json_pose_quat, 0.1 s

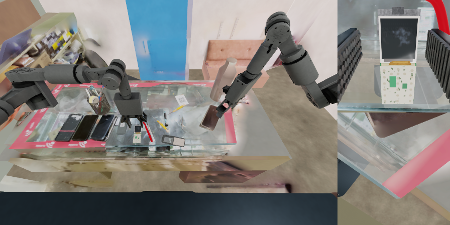R 438 -248 142, 6 5 -100, 63 -77 0, 81. L 435 160 36, 0 1 -100, 5 -100 -1, 49. Base. Head 0 52. Camera 59 -1 604, 63 0 -78, 0 -100 0
{"right": {"position": [0.438, -0.248, 0.142], "rotation": [0.014, -0.941, -0.335, -0.040], "gripper": 0.081}, "left": {"position": [0.435, 0.160, 0.036], "rotation": [0.004, -1.000, -0.027, 0.001], "gripper": 0.049}, "base": [0.000, 0.000, 0.000], "head": [0.000, 0.899]}

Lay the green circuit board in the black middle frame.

{"left": {"position": [0.435, 0.158, 0.034], "rotation": [0.003, -1.000, -0.027, 0.001], "gripper": 0.050}}
